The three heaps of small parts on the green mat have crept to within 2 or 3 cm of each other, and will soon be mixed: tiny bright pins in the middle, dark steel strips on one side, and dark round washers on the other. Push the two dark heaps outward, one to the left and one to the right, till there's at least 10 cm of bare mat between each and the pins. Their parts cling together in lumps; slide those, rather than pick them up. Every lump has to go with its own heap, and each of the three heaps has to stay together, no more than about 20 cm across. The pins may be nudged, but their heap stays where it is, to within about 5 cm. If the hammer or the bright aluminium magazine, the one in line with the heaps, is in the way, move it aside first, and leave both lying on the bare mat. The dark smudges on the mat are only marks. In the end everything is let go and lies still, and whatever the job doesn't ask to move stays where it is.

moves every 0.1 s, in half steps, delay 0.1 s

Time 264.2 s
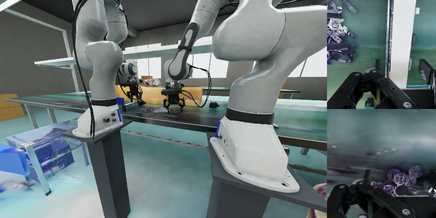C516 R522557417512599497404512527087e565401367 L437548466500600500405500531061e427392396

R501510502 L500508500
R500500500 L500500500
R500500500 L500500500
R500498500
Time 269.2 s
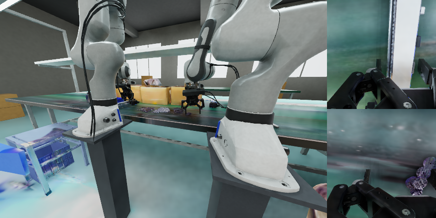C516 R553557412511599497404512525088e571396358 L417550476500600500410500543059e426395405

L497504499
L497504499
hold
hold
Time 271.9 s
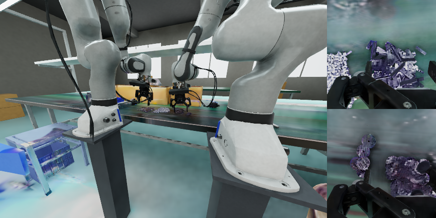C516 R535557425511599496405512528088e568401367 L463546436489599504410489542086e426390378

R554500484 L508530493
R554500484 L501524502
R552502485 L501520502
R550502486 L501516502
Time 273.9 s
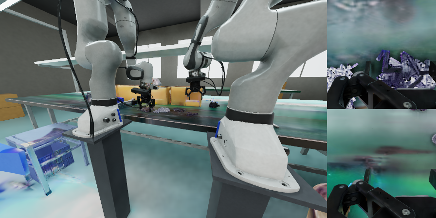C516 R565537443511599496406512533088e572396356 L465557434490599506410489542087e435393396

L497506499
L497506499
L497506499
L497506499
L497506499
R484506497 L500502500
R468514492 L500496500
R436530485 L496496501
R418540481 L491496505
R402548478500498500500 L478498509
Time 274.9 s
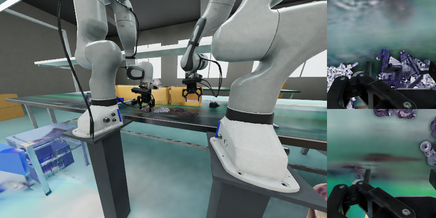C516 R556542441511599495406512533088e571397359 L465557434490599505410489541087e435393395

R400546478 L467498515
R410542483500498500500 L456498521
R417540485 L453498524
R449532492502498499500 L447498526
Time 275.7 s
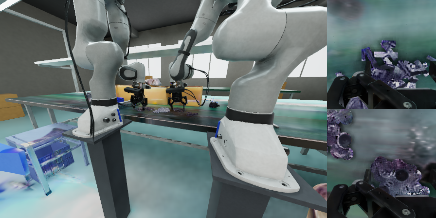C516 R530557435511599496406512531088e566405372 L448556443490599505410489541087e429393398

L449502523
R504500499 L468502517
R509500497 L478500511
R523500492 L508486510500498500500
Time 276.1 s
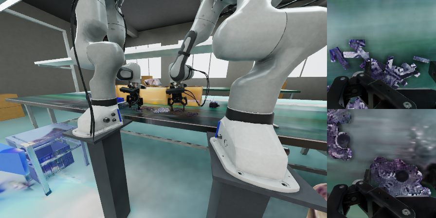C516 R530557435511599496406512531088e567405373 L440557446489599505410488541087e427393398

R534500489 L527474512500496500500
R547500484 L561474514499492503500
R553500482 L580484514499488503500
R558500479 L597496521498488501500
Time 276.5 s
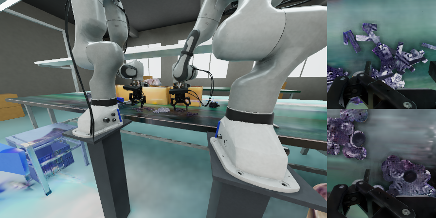C516 R537557433511599496406512531088e568404371 L448553449489599505408488537087e429392394

R556500479 L600502522498488501500
R554500480 L590502519498488501500
R555500482 L582500517501488502500
R555500482 L551510513500492500500
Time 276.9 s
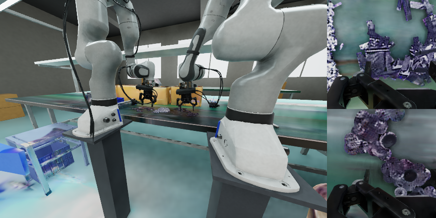C516 R548557430511599496406512531088e571401367 L468553453489599503405488529087e437394399

R551500481 L529520505
R537500484 L507522502
R526500489 L503514503
R490488509500502500500 L499506503
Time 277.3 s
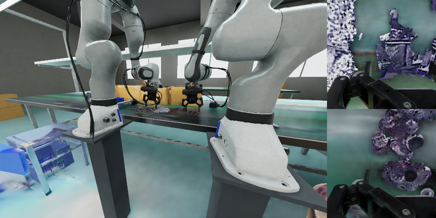C516 R557557427511599496406512531088e573400365 L474556454489599503404489527087e441396403

R466476526500504500500
R424474550497508499500 L497500503
R406482565497512499500 L491500505
R397496572498512501500 L481500506
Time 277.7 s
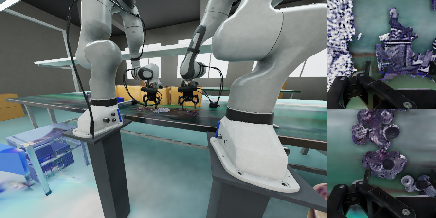C516 R547553434511599496407512535088e570401366 L473557454489599503404489527087e441396404

R407502569498512501500 L471500507
R439512545500508500500 L461498511
R461520528500504500500 L453498511
R490522509 L451498512
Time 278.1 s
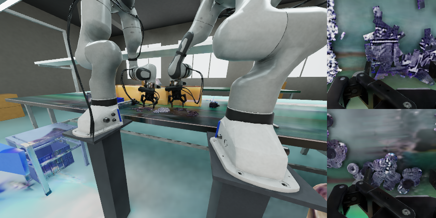C516 R530554446511599494410512541088e566407376 L468557456489599503404489527087e439396405

R498514507 L451498512
R501504502 L451498512
L451498512
R503500497 L453498511
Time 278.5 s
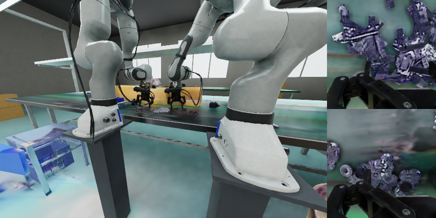C516 R530557447511599494410512541088e566409378 L457557459489599503404489527087e436396405

R509500495 L453498511
R520500491 L453498511
R531500486 L453498511
R542500480 L466498507
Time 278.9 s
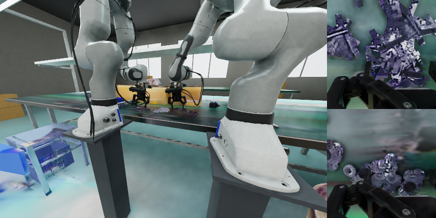C516 R532557446511599495410512542088e566409378 L449557461489599503404489527087e433396406

R547500476 L478498505
R551500475 L496486499
R549500476 L501474497
R549500476 L508452516
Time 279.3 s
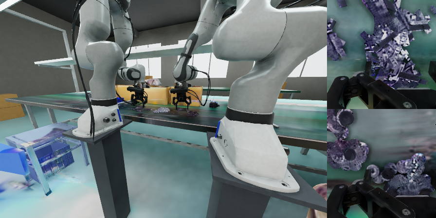C516 R541557442511599495410512542088e569406374 L446556462489599503404489527087e432395404

R549500476 L511438539500502500500
R551500475 L514432569499506503500
R551500475 L519434582499508503500
R549500476 L518452574498508501500
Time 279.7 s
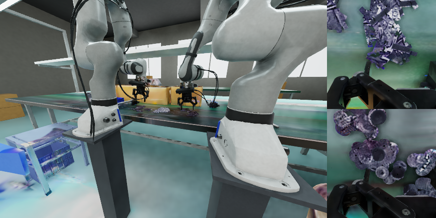C516 R551557438511599495410512542088e571404371 L448543473488599504405488530087e430393397

R546500479 L516468554497506499500
R532500483 L508490523
R521500487 L502496506
R506488494 L501500496
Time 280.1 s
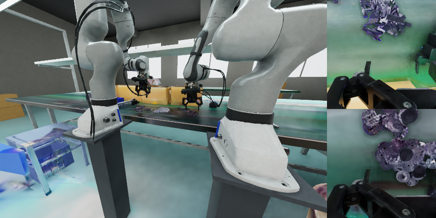C516 R559557435511599495410512542088e573402368 L451538482489599504406488533087e431393398

R499476498
R503450508
R510436511497496499500
R525430523498490501500
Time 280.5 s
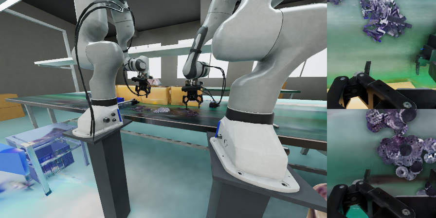C516 R559551436511599495410512541088e572399364 L451538482489599504406488533087e431393398

R527436531498488501500
R523452526498492501500
R516466518498494501500
R504484507
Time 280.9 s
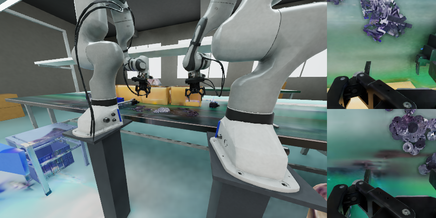C516 R565539442512599495407513535088e571396357 L451538482489599504406488533087e431393398

R502494499
R499498496
R499498496
hold
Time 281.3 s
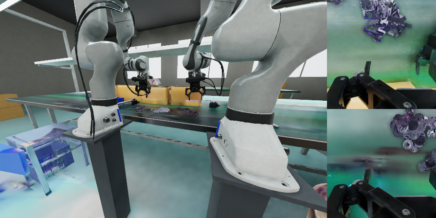C516 R565538442511599495407512534088e571396357 L451537482489599504406488533087e431393398

hold
hold
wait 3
R477526487 L499504485
R453554473500502500500 L501508470500504500500
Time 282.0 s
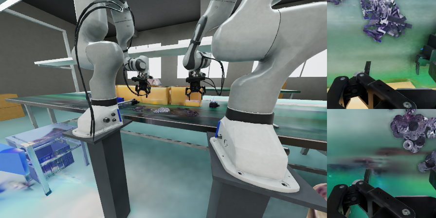C516 R565538441511599495407512534088e571396357 L451538481489599503406488533087e431393397

R422580461502504499500 L503518440500510500500
R412584455502506499500 L506526422502512499500
R432560466 L507534401502514499500
R458536480 L507534393502516499500
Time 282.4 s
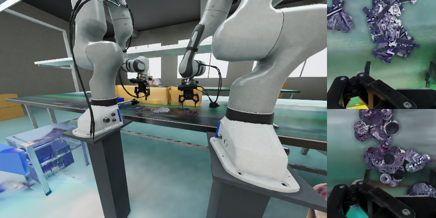C516 R547554431511599494408512536088e570400365 L452543465489599504410489541087e430391392

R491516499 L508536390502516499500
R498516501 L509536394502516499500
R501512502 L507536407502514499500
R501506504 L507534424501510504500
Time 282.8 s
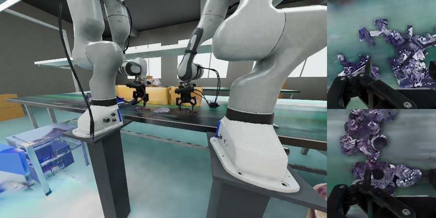C516 R546556431511599494408512537088e569401367 L453550445490599505415489551087e429391387

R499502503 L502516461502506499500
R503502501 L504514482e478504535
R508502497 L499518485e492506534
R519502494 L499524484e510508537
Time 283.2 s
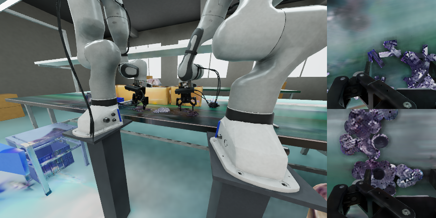C516 R546557431511599494408512537088e569401368 L454553437489599506417487554087e428391390

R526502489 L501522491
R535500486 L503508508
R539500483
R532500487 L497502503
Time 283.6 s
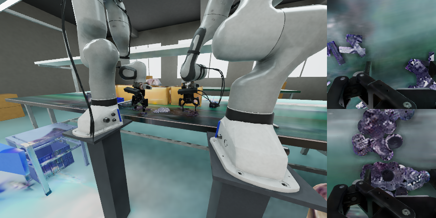C516 R553557428511599495408512537088e570401366 L454556436490599506417488554087e430392395

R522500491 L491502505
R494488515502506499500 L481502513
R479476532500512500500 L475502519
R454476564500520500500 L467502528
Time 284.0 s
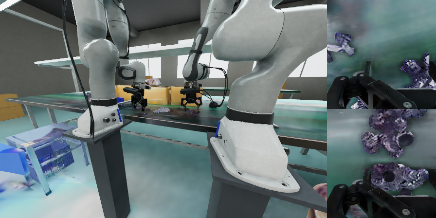C516 R553555431511599495410512541088e570401366 L450556438490599506417488554087e429392396

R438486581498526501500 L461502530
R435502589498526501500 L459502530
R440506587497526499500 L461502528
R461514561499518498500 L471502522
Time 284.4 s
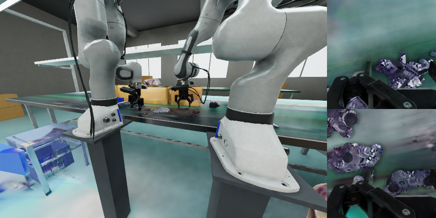C516 R541553448509599493419511558088e568405373 L442556444490599506417488554087e427392397

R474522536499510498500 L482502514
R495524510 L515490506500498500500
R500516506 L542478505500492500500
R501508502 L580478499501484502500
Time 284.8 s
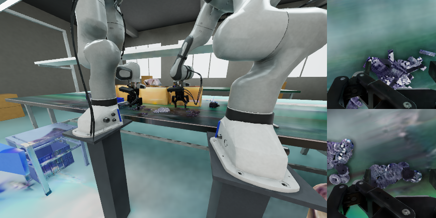C516 R538556452509599492422512561088e567410379 L442555446490599506416488552087e427392397

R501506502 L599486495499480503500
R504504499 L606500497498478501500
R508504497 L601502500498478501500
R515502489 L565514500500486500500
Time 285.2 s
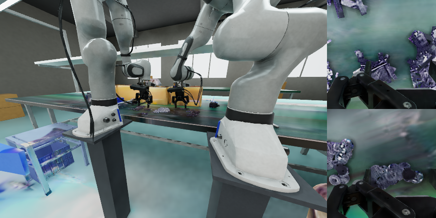C516 R538557452510599492422512561088e567410379 L462552445489599505409488540087e432392393

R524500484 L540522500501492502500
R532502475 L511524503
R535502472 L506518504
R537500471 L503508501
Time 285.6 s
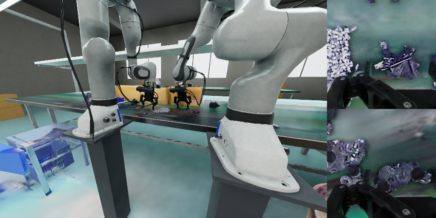C516 R543557448510599492422512561088e568408377 L469556445488599504407488535087e440394397

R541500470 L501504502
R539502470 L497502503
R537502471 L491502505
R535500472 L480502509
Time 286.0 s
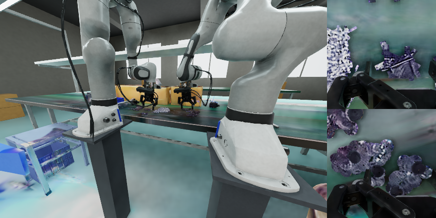C516 R552557441510599492422512561088e570405373 L469556445488599504407488534087e440394398

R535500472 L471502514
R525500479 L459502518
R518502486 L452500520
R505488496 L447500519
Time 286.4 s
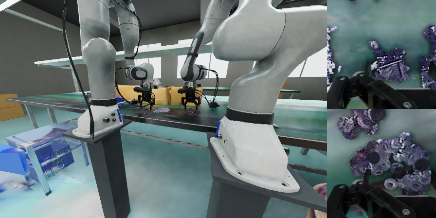C516 R556557437509599492422512561088e571403370 L462557447488599504407488534087e438394399

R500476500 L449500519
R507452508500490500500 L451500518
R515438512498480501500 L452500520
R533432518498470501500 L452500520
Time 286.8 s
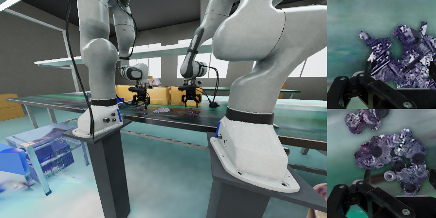C516 R557550439510599493419512557088e571400365 L452557451488599504407488534087e435394400

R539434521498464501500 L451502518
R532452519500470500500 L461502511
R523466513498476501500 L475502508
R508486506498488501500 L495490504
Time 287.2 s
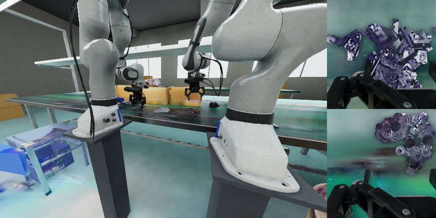C516 R564538443512599495408513537088e571396357 L444556454489599504407488534087e432394400

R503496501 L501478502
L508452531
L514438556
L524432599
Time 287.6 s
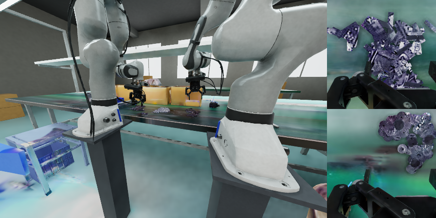C516 R565537443512599495407513534088e571396356 L445548460489599505407488534087e429392396

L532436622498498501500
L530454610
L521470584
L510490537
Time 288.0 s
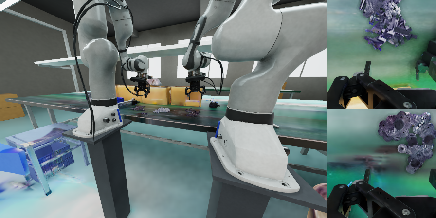C516 R565537443512599495407513534088e571396356 L451537481489599504407488534087e430392396

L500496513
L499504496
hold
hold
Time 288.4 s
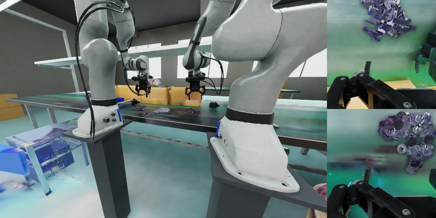C516 R565537443511599495407513534088e571396357 L451537483489599503407488534087e432393398

hold
R496512501503518501500 L503508482
R491526503503536501500 L505516463501502502500
R480550504501560502500 L511530425500508500500
R473562509501580502500 L514538403502512499500
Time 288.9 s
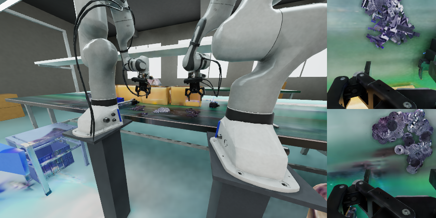C516 R563542443509599493419511558088e571398361 L452540475488599503408488536087e431392396

R472562511500584500500 L518546381502514499500
R473556509498580501500 L518550376502514499500
R483536506497554499500 L518546389502512499500
R489526506499532498500 L516540402502510499500
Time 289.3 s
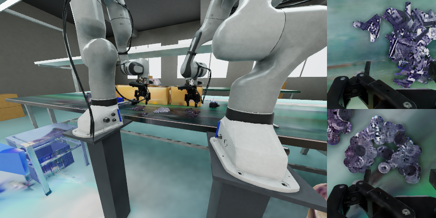C516 R558554445504599489461512591088e572404371 L456550450489599505412488546087e429392393

R497516503499514498500 L509530438500506500500
R498514501 L503528465
R501506502 L500522494
R503502501 L501518497
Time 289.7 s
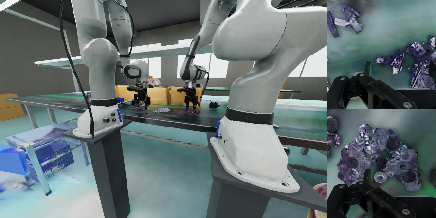C516 R558557445504599488467512594088e571406374 L457555441489599505413488548087e431392394

R501500496 L501508504
R503500491 L501504502
R509500476 L495502504
R513500462 L492502507
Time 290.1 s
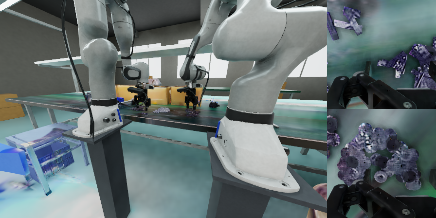C516 R558557444504599488467512594088e571406374 L457556441489599505413488548087e433393397

R516500453 L479502513
R515500451 L470502518
R512500460 L458502525
R508500472 L454502528
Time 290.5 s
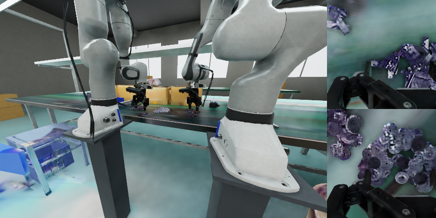C516 R561557436504599488467512594088e572403370 L453556443489599505413488548087e432393398

R501488491 L452502528
R499474498 L454502528
R503448508501484502500 L465502522
R504432511501468502500 L477502514
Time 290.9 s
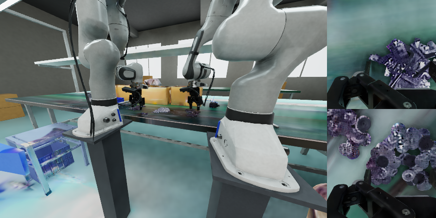C516 R562554435504599489465512593088e571401366 L444556448490599505413488548087e429393399

R510428518501444502500 L493490504
R509432520500426500500 L497478499
R512448523500420500500 L518472477500506500500
R513462521497420499500 L536478455500510500500
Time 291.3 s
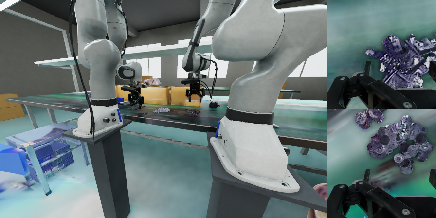C516 R564538440509599494422511562088e570396357 L443553449490599506414488549087e426392395

R509484516497440499500 L561492423500516500500
R508494512497460499500 L573496409501520502500
R503500503500480500500 L586498390501524502500
L601500366498530501500e204630629
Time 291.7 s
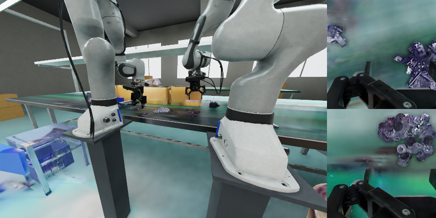C516 R565536443511599496407512534088e570395355 L452550439490599508418487556087e413393391

L600508357496530499500e187686675
L595524349494530500500e230714709
L573536371492524501500e313690699
L548538402494518502500e399644662
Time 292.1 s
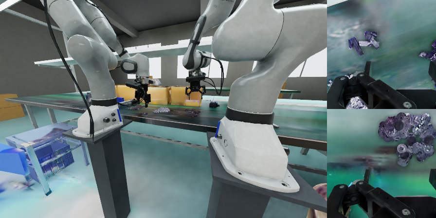C516 R565537442511599496407512534088e570395355 L462547428491599510424487563087e386403397

L522528444496508501500e467582597
L502508493e501514521
L490496516e507476477
L493498498e506484487
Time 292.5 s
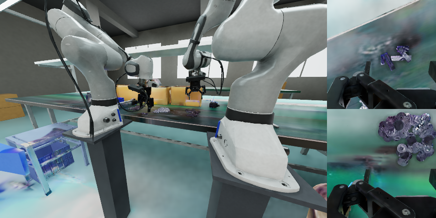C516 R565537443511599496407512534088e570395355 L467552419490599507427488568087e374421416

Le511490501
Le511490501
Le508490497
Le507490496
